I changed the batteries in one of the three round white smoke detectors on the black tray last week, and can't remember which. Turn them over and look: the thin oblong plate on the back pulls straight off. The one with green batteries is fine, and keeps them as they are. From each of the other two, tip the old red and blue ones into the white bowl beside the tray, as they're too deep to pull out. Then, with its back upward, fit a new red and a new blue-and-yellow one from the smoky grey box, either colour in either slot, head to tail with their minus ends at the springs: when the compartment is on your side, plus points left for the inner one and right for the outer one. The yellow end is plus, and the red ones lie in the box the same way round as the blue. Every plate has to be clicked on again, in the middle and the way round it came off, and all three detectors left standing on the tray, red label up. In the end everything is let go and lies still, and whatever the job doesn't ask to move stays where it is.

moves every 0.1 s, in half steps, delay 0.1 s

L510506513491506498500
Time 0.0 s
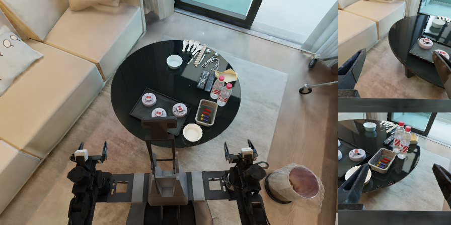C563 R579712318494516598599489508100 L415711315495516599600497505101

L517514527481512495500
L537534553465520492500
L553546571453534491500
L516536551465508495500
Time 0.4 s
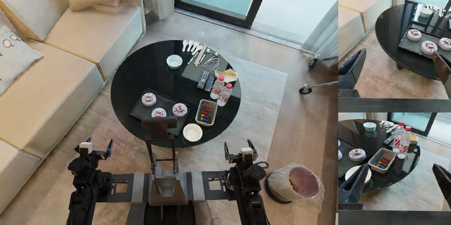C563 R579712318494516598599489508100 L422714324510533594599492492101

L519522518486502499500
L558526533484510500500
L591548565472518500500
L619572585467514507500
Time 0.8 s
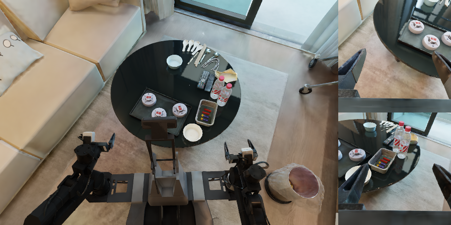C563 R579712318494516598599489508100 L427718332514543589599488491101

L617584591470502512500
L621588589478496511500
L622588587486490512500
L620590583493488512500
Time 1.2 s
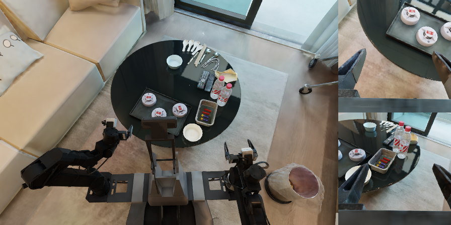C563 R579712318494516598599489508100 L444731347507555583600492497101

L620588578497488510500
L612582572501490508500
L603576570504492508500
L596574572508490506500
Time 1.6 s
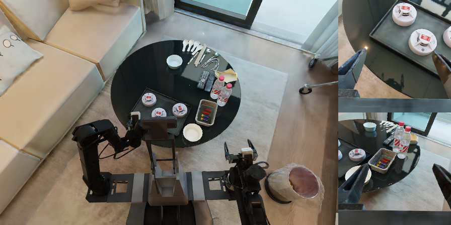C563 R579712318494516598599489508100 L465746362496555584600498506101

L593576572509490505500
L585578570510490503500
L574578567510490503500
L555562549509492502500
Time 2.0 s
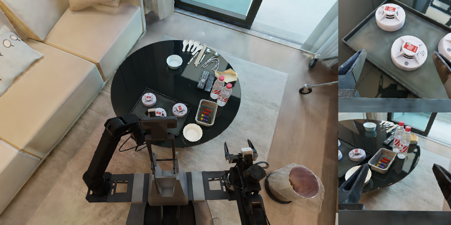C563 R579712318494516598599489508100 L480760377488548587599499514101

L538546533507496501500
L519522515
L508508506
hold
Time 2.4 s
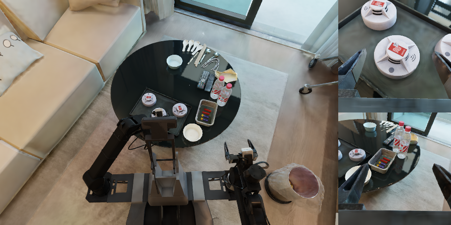C563 R579712318494516598599489508100 L485766381486546588599499516101

hold
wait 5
L500510500499496502500
L499516502499492502500
L498532506500490500500
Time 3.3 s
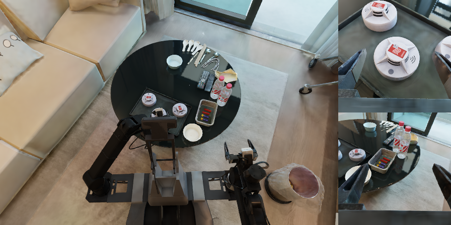C563 R579712318494516598599489508100 L485766381483545587598499519101

L498544509500488500500
L496548512499492502500
L495542516
L492532522
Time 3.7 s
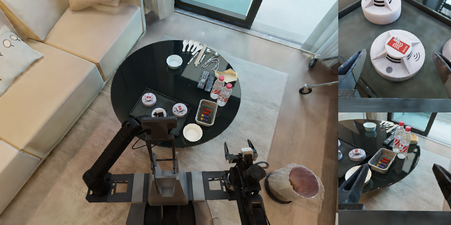C563 R579712318494516598599489508100 L484774383478545587597500524101

L492526522
L494520521
L495518519
L496514515
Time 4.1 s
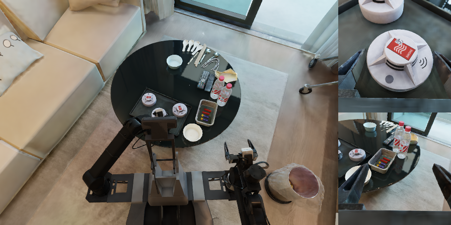C563 R579712318494516598599489508100 L483778387478545587597500525101

L497510510
L499506504
L500504503
hold
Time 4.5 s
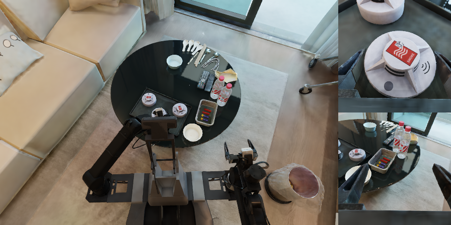C563 R579712318494516598599489508100 L483779388478545587597500525101

hold
hold
hold
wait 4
R500500500500500500469 L500500500500498500460
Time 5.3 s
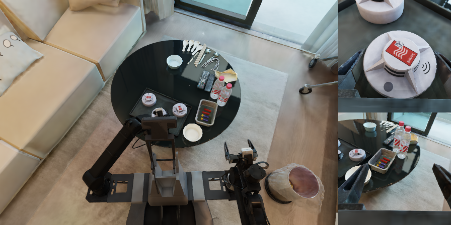C563 R579712318494516598599489508100 L483779389478545586597500525101

R500500500500500500469 L500500500500498500460
R500500500500500500482 L500500500500500500460
L501500498500500500460
L498500499500500500460
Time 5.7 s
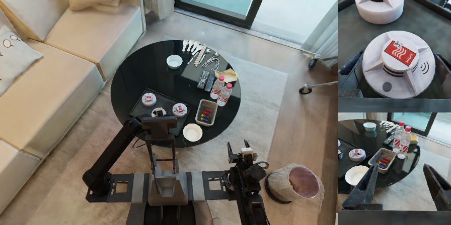C563 R579712318494516598599489508070 L483779389478545586597500525096

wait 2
L500494500
L500490500
L504474498499506504490
L510458498500512510490
L526436500502532522490
L542426498505550535490
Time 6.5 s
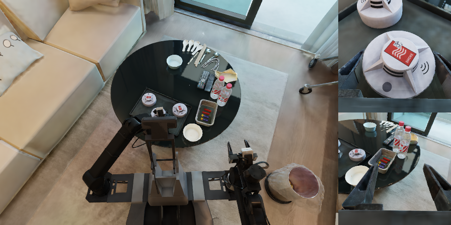C563 R579712318494516598599489508070 L484774389483544588598511513096

L549422493512560543490
L550422492515566548490
L550424492520566549490
L549424493524566547490
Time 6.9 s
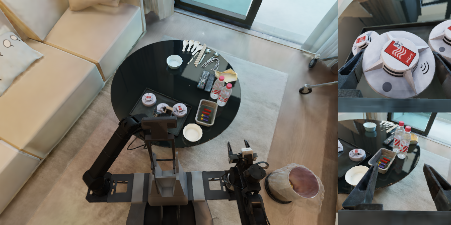C563 R579712318494516598599489508070 L495760388511536593583547472096

L549430493531566545490
L546434493535566543490
R498498503496500505500 L542440493538564538490
R498498506490500510500 L542440493542564537490
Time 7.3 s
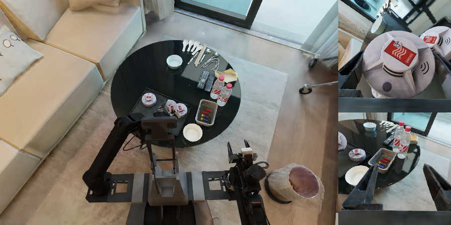C563 R579713319493517598599490509070 L506749385547525585541579454096

R491496518472500526500 L542444490548564533490
R483490530459500542500 L538446487552562528490
R474486546444506550500 L534448486558558523490
R466488555436508554500 L534444486563558517490
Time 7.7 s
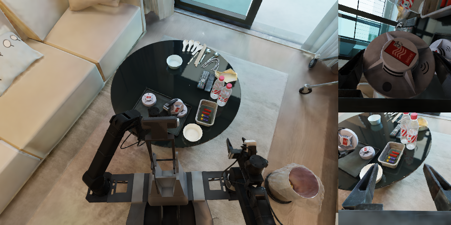C563 R574711323483538591597520510070 L515741380578514561500597477096

R489492552439522544500 L531446484568556511490
R473492543458516527500 L517464495542530503490
R444486547455512533500 L515468494543528501490
R424478562441526545500 L526462477564542503490
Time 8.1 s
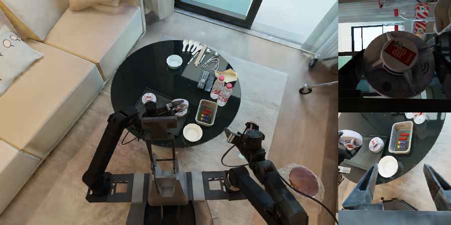C563 R571710331482564575586546481070 L520734377593501536493599516096

R424474575436538541500 L527456478575546499490
R425478568438544535500 L526454477579544491490
R425480565440548534500 L526452477580542487490
R419484566441550532500 L527456473581540483490
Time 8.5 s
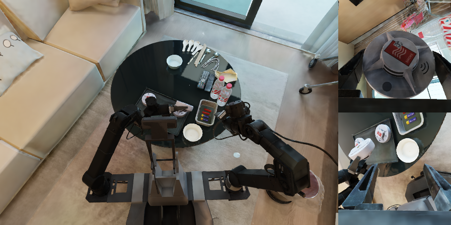C563 R557705344481586547556549433070 L525727370599488499509575565096

R418486567442552531500 L527458470579538478490
R415492568443554529500 L523462468576536476490
R418498567443556526500 L523466465574534475490
R429510556453546521500 L520472472555526480490
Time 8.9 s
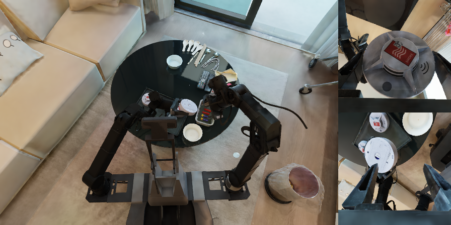C563 R541702355473595518513522403070 L529721364592484466538528588096

R438518548463538517500 L515478478535518485490
R463520530478522508500 L506488489519508492490
R482518516492508504500 L504492495508502496490
R493510505 L502494497
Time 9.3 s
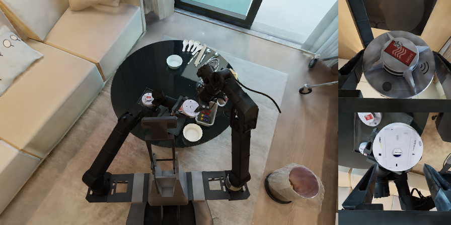C563 R532706362468595506495505400070 L531720362589484457545513588096

L501492496
L501492496
L502492497
L502494497
L501494498
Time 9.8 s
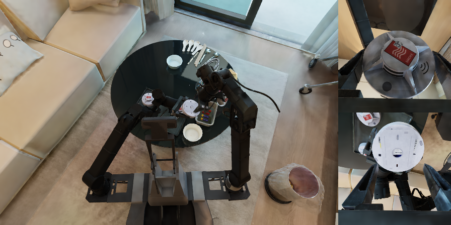C563 R532706362468594506494505400070 L531719362589484456546512588096

L498496499
hold
hold
hold
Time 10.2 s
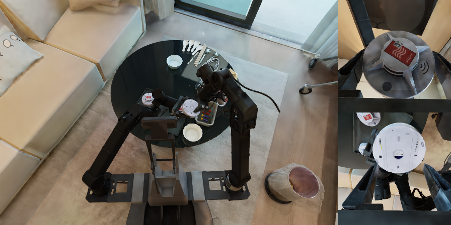C563 R532706362468594506494505400070 L531718361588484456546511588096

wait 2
R499506502
R498512503
R493524505498498499500
R492532507
